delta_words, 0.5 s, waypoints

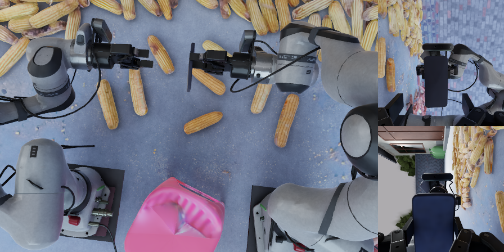R 11 982 344, -99 3 13, 2 100 -1, 61. L -111 982 348, 100 -2 -7, -2 -100 0, 86. Camera 1304, 0 99 15, 100 0 0

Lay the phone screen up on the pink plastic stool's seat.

R left 3 up 17 near 79 tipnear 2 ccw 5 tipright 19 close 40 L left 83 down 3 near 3 cw 3 tipleft 1 open 1
